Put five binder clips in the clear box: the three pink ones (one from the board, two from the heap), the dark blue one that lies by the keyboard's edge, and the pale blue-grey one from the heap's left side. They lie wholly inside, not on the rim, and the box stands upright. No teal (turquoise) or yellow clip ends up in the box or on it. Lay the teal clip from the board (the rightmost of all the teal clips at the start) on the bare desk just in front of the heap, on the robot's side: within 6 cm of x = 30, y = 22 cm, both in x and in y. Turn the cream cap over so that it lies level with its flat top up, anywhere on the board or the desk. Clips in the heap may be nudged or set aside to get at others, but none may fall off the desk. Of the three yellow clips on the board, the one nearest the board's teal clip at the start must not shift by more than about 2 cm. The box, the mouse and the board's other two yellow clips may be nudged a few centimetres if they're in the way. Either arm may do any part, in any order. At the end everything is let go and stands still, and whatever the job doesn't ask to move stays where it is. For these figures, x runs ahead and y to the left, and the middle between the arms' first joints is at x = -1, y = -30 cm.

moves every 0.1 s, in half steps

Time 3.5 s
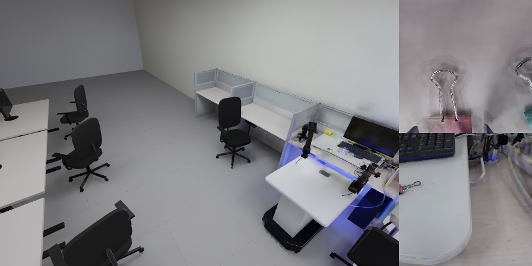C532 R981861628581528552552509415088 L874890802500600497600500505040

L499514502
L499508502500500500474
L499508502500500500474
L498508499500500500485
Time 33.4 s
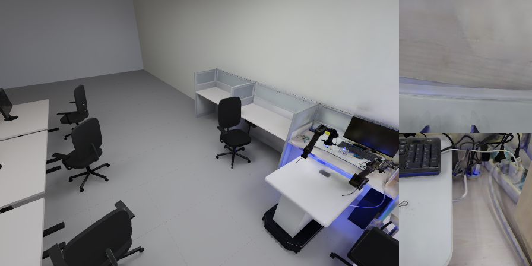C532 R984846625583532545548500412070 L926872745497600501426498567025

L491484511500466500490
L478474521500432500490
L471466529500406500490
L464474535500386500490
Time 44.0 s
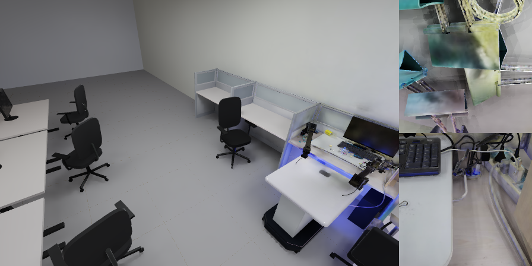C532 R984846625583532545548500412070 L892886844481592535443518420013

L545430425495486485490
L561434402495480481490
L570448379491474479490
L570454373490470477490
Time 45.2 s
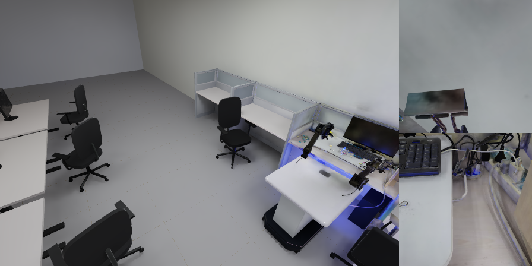C532 R984846625583532545548500412070 L931862778500598518493518402013

L569476371484464481490
L569474372483464483490
L569476372483462484490
L569478372482462486490
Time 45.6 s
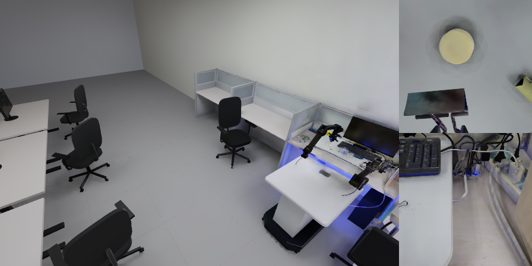C532 R984846625583532545548500412070 L945857755508599511513510401013

L569484371481464488490
L569482371481464488490
L565484375480464490490
L560488382482466491490
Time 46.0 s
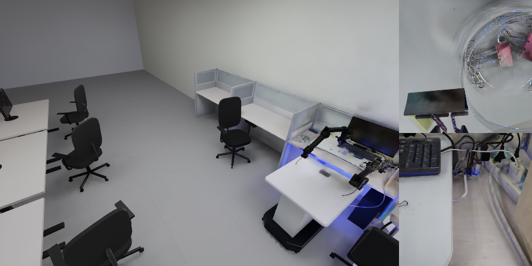C532 R984846625583532545548500412070 L959853731516599503532498405013

L542494411485472494490
L529498438488480497490
L513500473494486500490
L502502490497492501490
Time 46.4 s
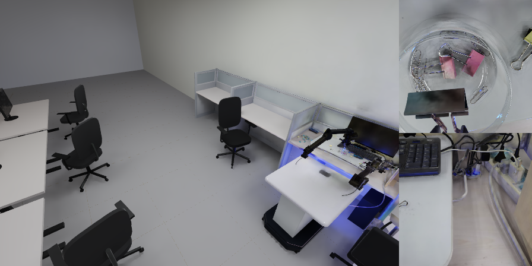C532 R984846625583532545548500412070 L964853721518598500542492409013

hold
hold
hold
L502512501498500506490
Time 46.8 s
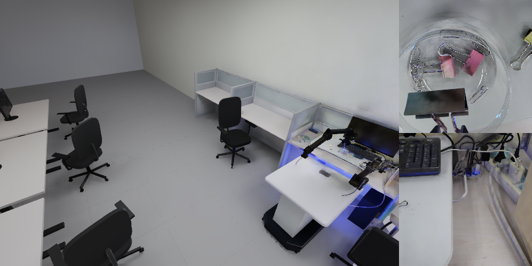C532 R984846625583532545548500412070 L964853721518598500543492410013

L506526502498500510490
L506552500499500519490
L504570501499500523490
L504570506498500521490
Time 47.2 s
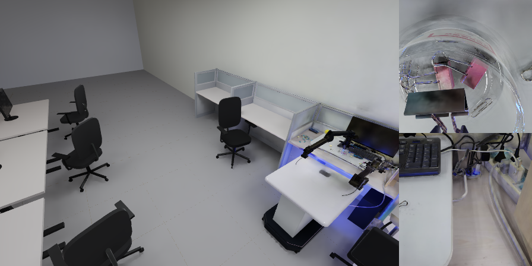C532 R984846625583532545548500412070 L966863721507600500543497410013

L505560509498500514490
L507536509499500508490
L509522506
L505510504498500499514
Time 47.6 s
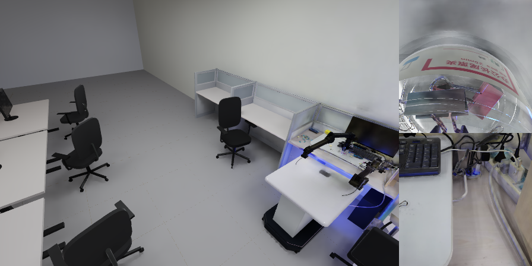C532 R984846625583532545548500412070 L967870722501600499544499410014

L501504503498502499509
L502498501498502499506
L503494499
hold
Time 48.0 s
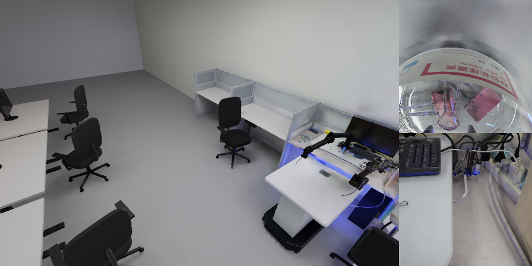C532 R984846625583532545548500412070 L967870722502600499544498410022

hold
L498488499499500497500
L500474500499500491500
L498440506500496483500
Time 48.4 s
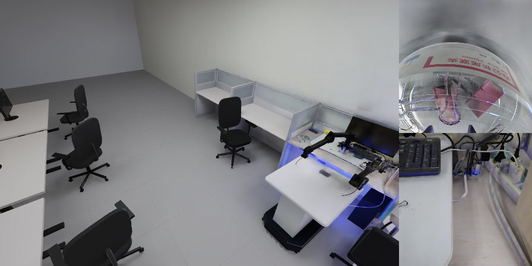C532 R984846625583532545548500412070 L967868722504600499544498410022

L497412512504492474500
L482420529510478480504
L466442547513466488500
L465472549514464497500
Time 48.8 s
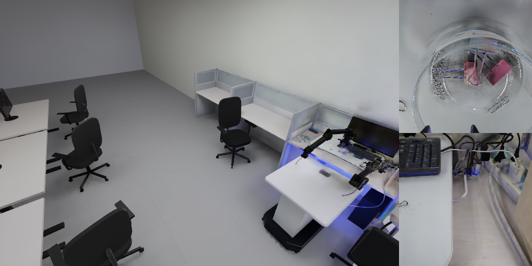C532 R984846625583532545548500412070 L962855727513599506555498416025

L472486543512468498500
L487494523507482499500
L496496509503492497500
L500494504
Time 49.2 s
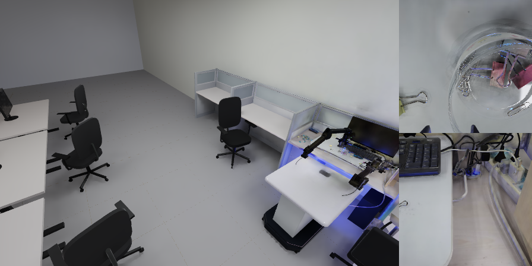C532 R984846625583532545548500412070 L959855730512599511563501422025

L500494504
L500492504
L502494505
L502494505
L500494504
L500494504
L502494505
L502494505
L502494505
L502494505
L502504505
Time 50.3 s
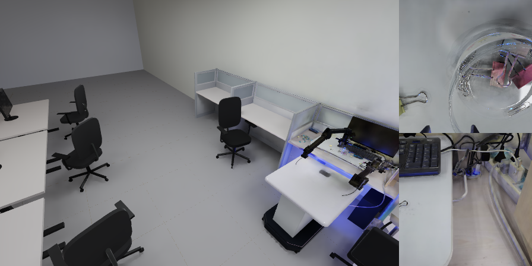C532 R984846625583532545548500412070 L959855730512599511563501422025

L503514508
L503526508
L505532509
L506524507
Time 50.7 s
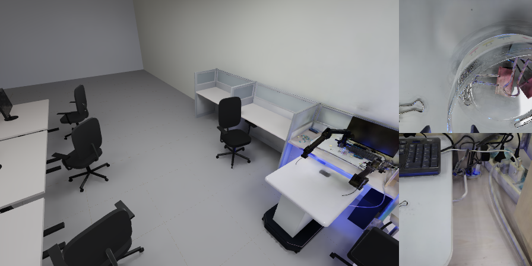C532 R984846625583532545548500412070 L959861731511599511563501423025

L506514507
L504502506502500494475
L504496506501498496475
L505494504501498496487
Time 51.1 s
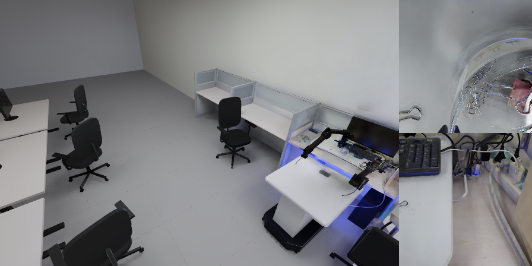C532 R984846625583532545548500412070 L959863731512599511563501423004

L503492503
L503494503
L503494503
L497494503
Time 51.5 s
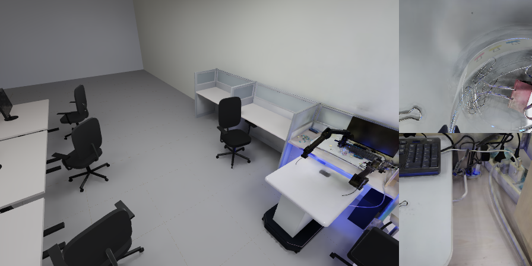C532 R984846625583532545548500412070 L959863731512599511563501423004

L492494503
L480492503
L471490503
L466488504
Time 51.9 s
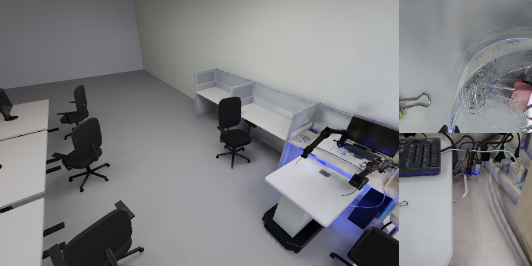C532 R984846625583532545548500412070 L954863731512599511564501423004

L469490503
L475494503
L484494502
L495494502501500496517
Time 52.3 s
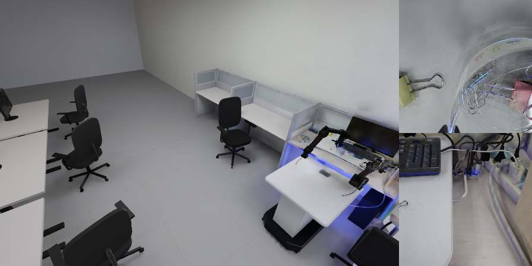C532 R984846625583532545548500412070 L949863731512599511564501423005

L501494503501500496517
L503496503501500496513
L501496503
L501496503
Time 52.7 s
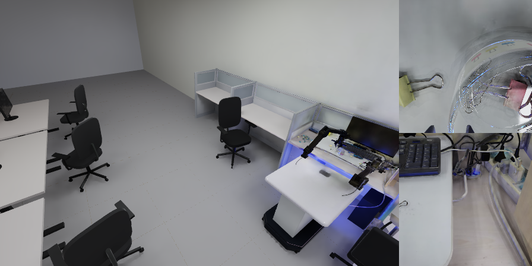C532 R984846625583532545548500412070 L949862731513599511564500423020

L503496503
L503496503
L503484503503500499510
L503474503503500499510
L514464502503498497516
L527460498506498496511
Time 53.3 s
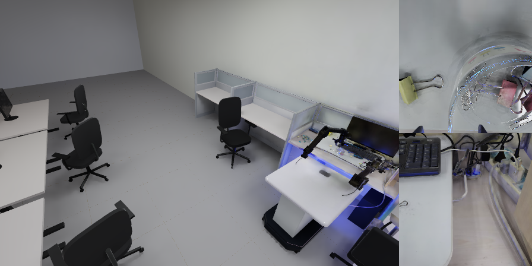C532 R984846625583532545548500412070 L952857731515598512564499423036

L565470489513494488506
L593482484517490483500
L614504479520486478500
L618516481520486476500
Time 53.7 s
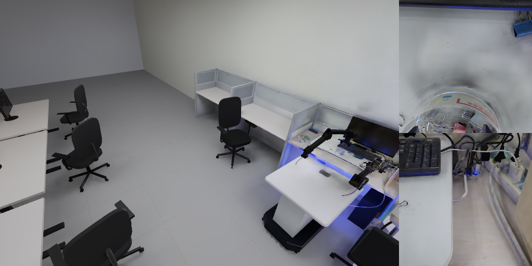C532 R984846625583532545548500412070 L970855727525594522567500426039

L613532483520486476500
L607544485519486475500
L579540491514490482500
L553528496510492485500
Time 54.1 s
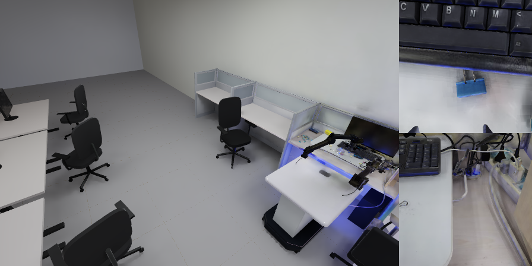C532 R984846625583532545548500412070 L986864723534588533571499429039

L527508502506494490500
L516496504505496493500
L507494505
L502496505
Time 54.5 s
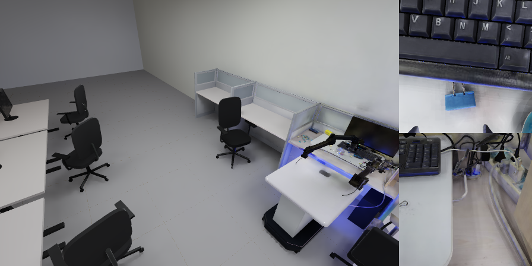C532 R984846625583532545548500412070 L989865723536587534572498430039

L500498504
L500498504
L500498504
L500498504
L502496505
L503494503
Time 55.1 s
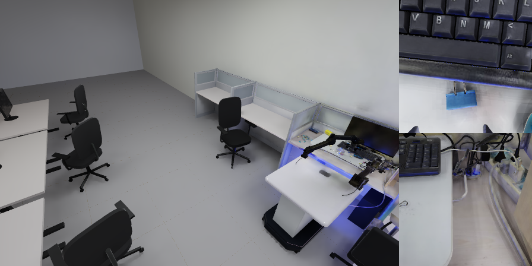C532 R984846625583532545548500412070 L989865723536587534572498430039

L503494503
L500498504
L500498504
L501496503
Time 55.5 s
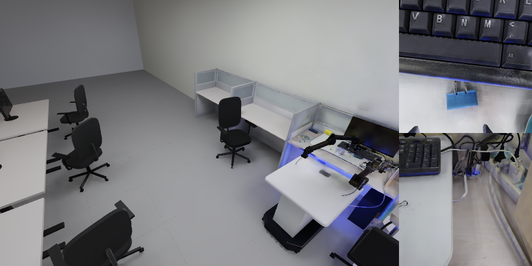C532 R984846625583532545548500412070 L989865723535587534572499430039

L503492503
L503492503
L503492503
L503494503
L503494503
L503494503
L503494503
L502496505
L500498504
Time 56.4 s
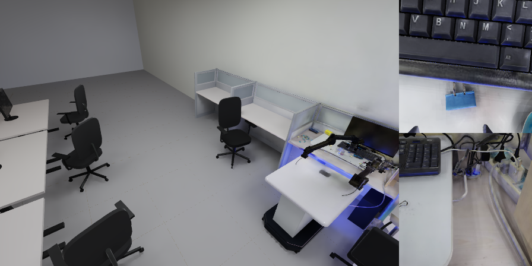C532 R984846625583532545548500412070 L989865723536587534572498430039

L500498504
L503496503
L503492503
L503492503
L503494503
L503494503
L507506505
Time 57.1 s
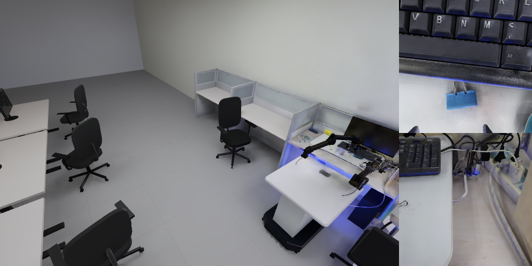C532 R984846625583532545548500412070 L989865723535587534572499430039

L511518504500500494500
L515538506500500494500
L519542506499502491500
L520528508497500490500
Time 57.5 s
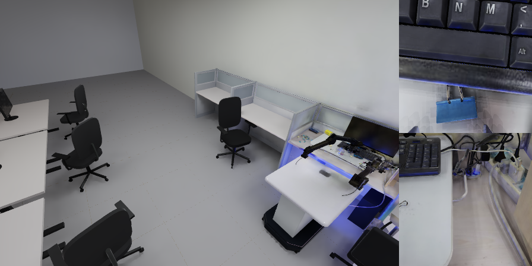C532 R984846625583532545548500412070 L990875724535587534572498430039

L519518507497500490500
L515506506499500493500
L509508504
L503508503500502500475
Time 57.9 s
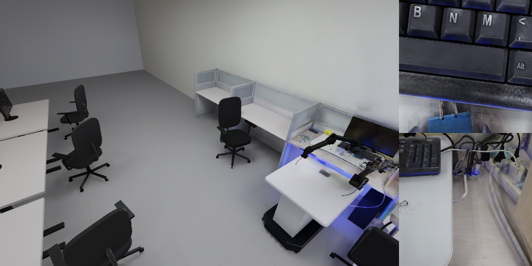C532 R984846625583532545548500412070 L992876725539586534572495431035

L502508501500502500475
L501508498498502499485
L501508498498500499489
L501506498497500501489
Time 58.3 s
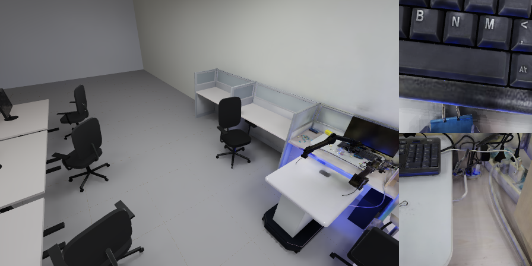C532 R984846625583532545548500412070 L992876725539585534572495430026

L501508498497500501489
L499508491499516502490
L500506485499530502490
L496504468497560503490
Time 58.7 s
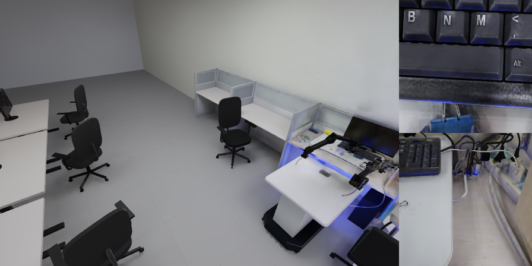C532 R984846625583532545548500412070 L991876725543585531564496423026

L491504453496584505490
L492498449497584503490
L495492453498572499490
L495474470498544499490
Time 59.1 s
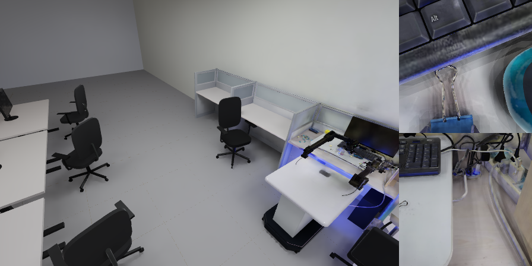C532 R984846625583532545548500412070 L989876718549587508525494403026

L495456485498522499490
L474426500498506506490
L452402507496500509490
L409402513494496521490
